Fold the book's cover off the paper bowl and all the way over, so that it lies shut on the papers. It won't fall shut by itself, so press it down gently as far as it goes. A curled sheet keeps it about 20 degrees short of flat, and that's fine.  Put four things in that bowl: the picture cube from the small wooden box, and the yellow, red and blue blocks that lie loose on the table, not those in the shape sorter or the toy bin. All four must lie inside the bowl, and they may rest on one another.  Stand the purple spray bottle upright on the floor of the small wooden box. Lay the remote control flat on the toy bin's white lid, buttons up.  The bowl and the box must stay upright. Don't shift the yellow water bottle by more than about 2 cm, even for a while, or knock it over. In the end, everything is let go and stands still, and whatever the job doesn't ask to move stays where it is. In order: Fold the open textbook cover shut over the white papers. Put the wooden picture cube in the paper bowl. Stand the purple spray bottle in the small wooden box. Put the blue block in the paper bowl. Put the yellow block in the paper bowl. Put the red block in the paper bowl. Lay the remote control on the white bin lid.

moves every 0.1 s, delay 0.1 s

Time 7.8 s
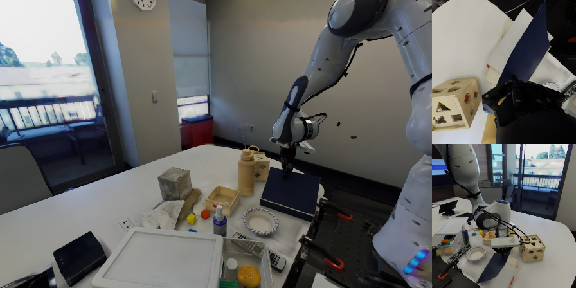C520 R586624449503600499491499400001e600465387

R499519508502505503500
R500520508502505503500
R500520507502505503500
R500520507502504503500
R500520507502504503500
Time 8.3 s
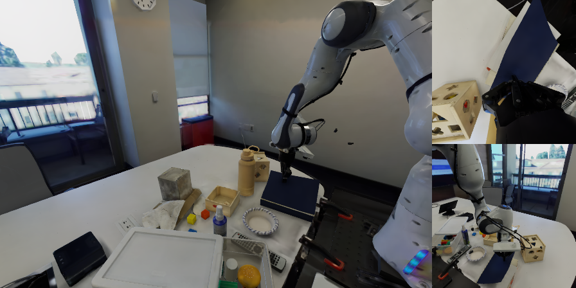C520 R586630451503600498489498401001e600470392

R500520507502503503500
R500520507502503502500
R500519507502503502500
R499515506503503502500
R499512505503503502500
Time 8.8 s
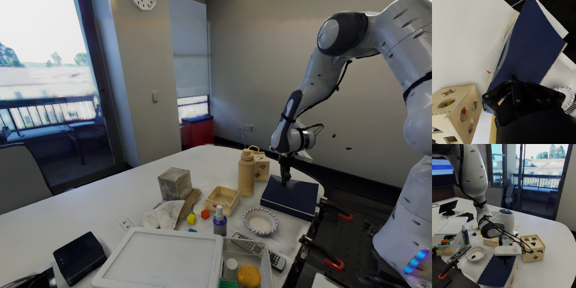C520 R587636453502600497489498401001e600475395

R499510504503503502500
R499510504503503502500
R499509504503503502500
R499509504503503502500
R499509504503503502500
R499509504503503502500
R499495504503503502500
R499480504503503502500
R494465502502504502514
R490452498501506501505
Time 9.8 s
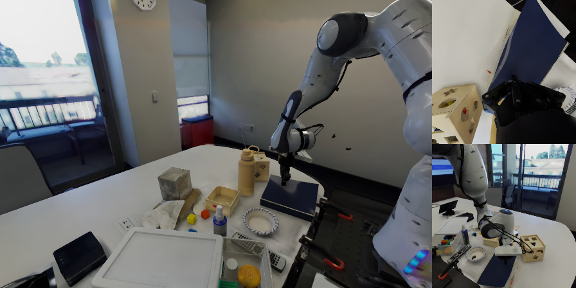C520 R586635454502600498489499401002e600474395

R473445483498510499513
R458442469497514497505
R442446457495518495521
R433451449494521494512
R430459448493523493523
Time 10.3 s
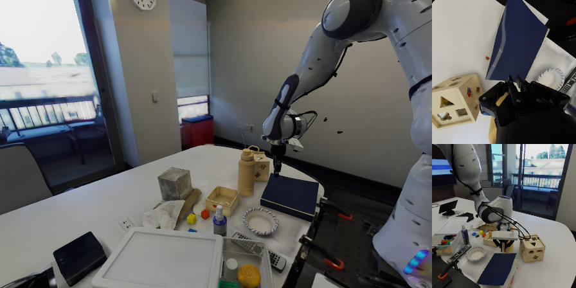C520 R572619450505600495478496402022e595465385

R431466450492525492514
R430474457492527491524
R427480464492529491517
R423490471491529491511
R419500477491529491500
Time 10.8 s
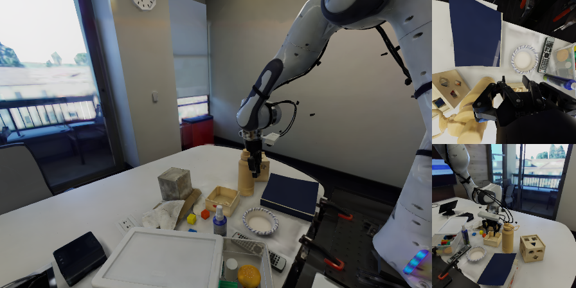C520 R543608432513598482452491413053e583462374

R421517489491528491500
R423530498491526492500
R435545513492523493500
R445554524493521494500
R461557532494518495500
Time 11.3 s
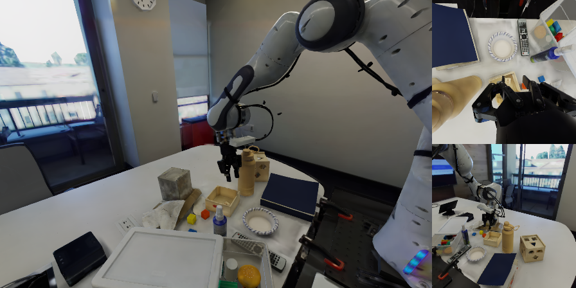C520 R518610426516594471431490429054e571473376

R472555535494516496500
R481546531495514497500
R486536526496512498500
R488522517498509500500
R489511510498507500500
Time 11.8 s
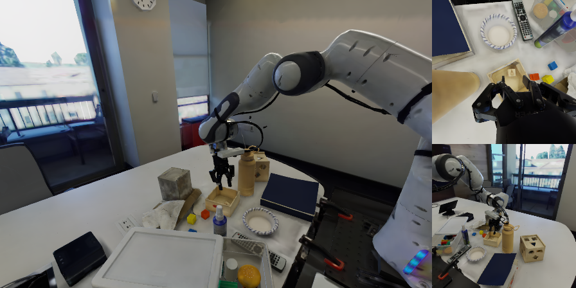C520 R510629437518591463421491440054e563499386

R491503504499506501500
R492499502499506501500
R494498500499505501500
R495499499498505501500
R497500499499504500500
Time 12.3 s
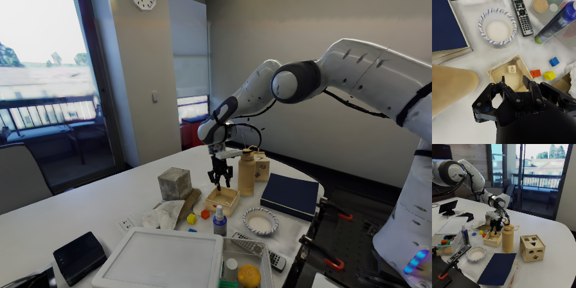C520 R508631438517591462419491442054e563504387

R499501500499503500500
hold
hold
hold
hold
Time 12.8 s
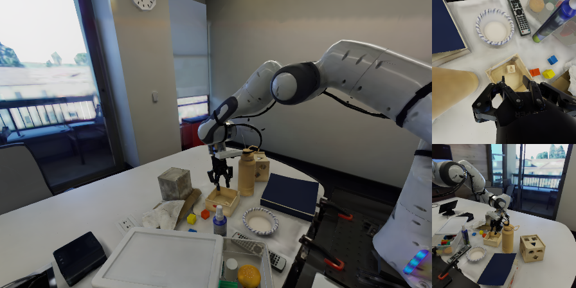C520 R507631438516591461417490444054e563505388

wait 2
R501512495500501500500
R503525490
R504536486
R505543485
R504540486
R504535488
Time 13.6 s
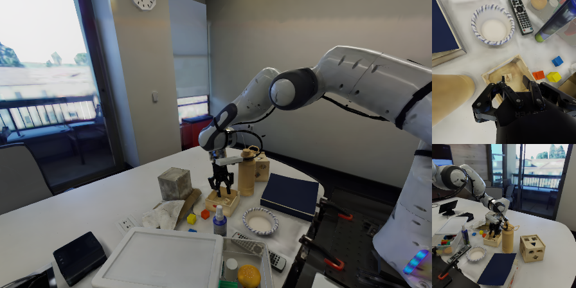C520 R508640434516590459417490445054e562508388

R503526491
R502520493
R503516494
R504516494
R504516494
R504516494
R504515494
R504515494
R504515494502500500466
